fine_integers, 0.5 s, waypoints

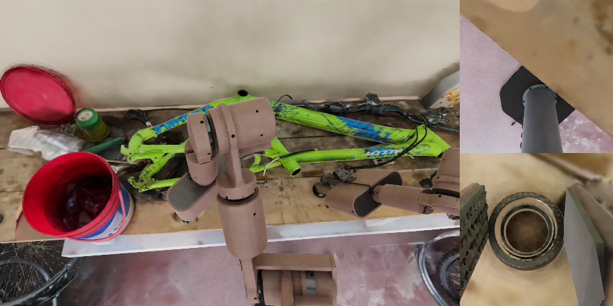R 490 84 45, 44 23 -87, 48 -88 1, 33. L 431 420 132, 2 1 -100, 67 -74 0, 81. Camera 257 399 734, 45 -6 -89, -7 -100 3
49025,8363,4456,-28341,-7229,-7582,3346,43129,41999,13180,-29313,-11226,-280,8127

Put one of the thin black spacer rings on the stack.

49039,8562,4256,-28214,-7296,-7636,4455,43111,41909,13186,-29289,-11247,-288,8122
